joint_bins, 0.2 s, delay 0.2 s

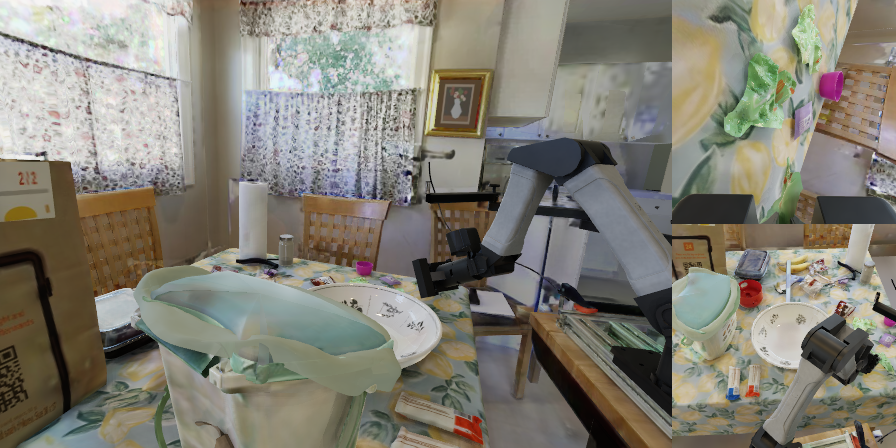R joints -55 132 56 45 -1 -89, 270 -449 62, 51 -68 -52, 29 -44 85, 8. Camera 423 456 405, 14 -97 -22, -99 -16 5

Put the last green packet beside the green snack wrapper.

127 127 127 126 127 128 122
